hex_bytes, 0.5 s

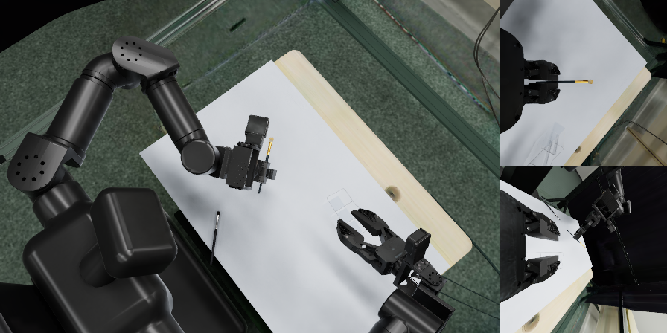R 251 1170 208, -60 37 71, 80 30 52, 38. L 40 1239 345, 23 95 21, 95 -17 -27, 6. Camera 1325, 0 96 28, 100 0 0

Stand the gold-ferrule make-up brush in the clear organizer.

938772B7291F787A2D8D58367FC73A5FB976A4EFFF
